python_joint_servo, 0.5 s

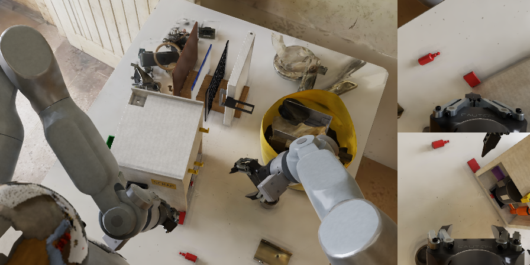R joints -106 -60 46 99 13 40 -14, 436 -137 99, -5 45 -89, 35 84 41, 73. L joints -46 -74 88 -134 28 16 67, 298 -30 69, 40 -16 -90, 35 94 -1, 0. Camera 43 -229 1156, 40 22 -89, 47 -88 0
right.servo_j([-1.858, -1.048, 0.799, 1.736, 0.228, 0.690, -0.250])
right.gripper.move(0.073)
left.servo_j([-0.797, -1.286, 1.540, -2.345, 0.495, 0.288, 1.162])
left.gripper.move(0.000)

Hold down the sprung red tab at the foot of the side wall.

right.servo_j([-1.956, -0.975, 0.837, 1.655, 0.588, 0.743, -0.423])
right.gripper.move(0.074)
